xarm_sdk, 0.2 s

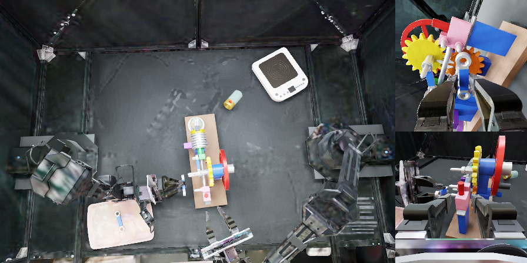R -188 -22 153, 91 35 -22, 35 -93 -5, 29. L -104 75 92, 8 -100 0, -34 -2 -94, 11. Camera -158 24 1053, 23 -1 -97, -4 -100 0
right.set_servo_cartesian([-188.5, -22.4, 153.3, -167.5, -77.1, 8.4])
right.set_gripper_position(446)
left.set_servo_cartesian([-103.8, 75.3, 92.4, -90.2, -19.8, -175.3])
left.set_gripper_position(175)

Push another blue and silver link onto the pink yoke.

right.set_servo_cartesian([-188.4, -22.4, 153.3, -167.1, -77.1, 8.0])
right.set_gripper_position(455)
left.set_servo_cartesian([-102.4, 71.6, 94.9, -89.6, -20.2, -175.2])
left.set_gripper_position(0)
